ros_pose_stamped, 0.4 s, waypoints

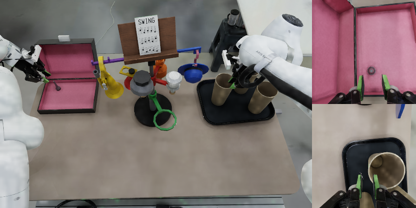R 591 -331 202, 5 26 -96, 100 3 6, 24. L 722 519 105, 1 -49 -87, -100 -1 0, 37. Camera -1 -8 982, 54 0 -84, -2 -100 -1
right_pose: {position: {x: 0.5910, y: -0.3308, z: 0.2023}, orientation: {x: -0.689, y: -0.712, z: -0.111, w: 0.074}}
right_gripper: {position: 0.0245}
left_pose: {position: {x: 0.7221, y: 0.5189, z: 0.1047}, orientation: {x: 0.687, y: -0.680, z: 0.182, w: 0.180}}
left_gripper: {position: 0.0371}

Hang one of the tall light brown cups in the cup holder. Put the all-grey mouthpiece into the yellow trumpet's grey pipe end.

right_pose: {position: {x: 0.5965, y: -0.3214, z: 0.1563}, orientation: {x: -0.692, y: -0.709, z: -0.112, w: 0.076}}
right_gripper: {position: 0.0248}
left_pose: {position: {x: 0.7252, y: 0.4961, z: 0.0629}, orientation: {x: 0.685, y: -0.682, z: 0.183, w: 0.179}}
left_gripper: {position: 0.0364}
